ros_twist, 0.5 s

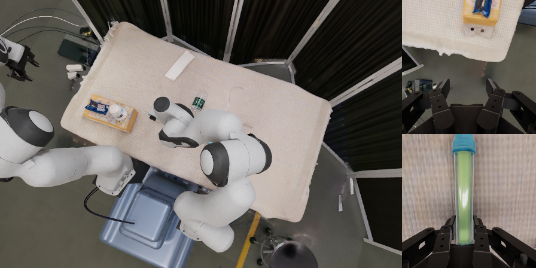R 326 98 27, 0 0 -100, 100 2 0, 26. L 218 699 302, 0 0 -100, -97 -24 0, 60. Camera 126 -178 1204, 18 9 -98, 44 -90 0

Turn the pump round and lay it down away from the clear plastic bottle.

right_twist: {linear: {x: 0.000, y: 0.001, z: 0.060}, angular: {x: 0.01, y: 0.01, z: 0.00}}
right_gripper: {position: 0.000}
left_twist: {linear: {x: 0.000, y: 0.000, z: 0.000}, angular: {x: 0.00, y: 0.00, z: 0.00}}
left_gripper: {position: 0.060}
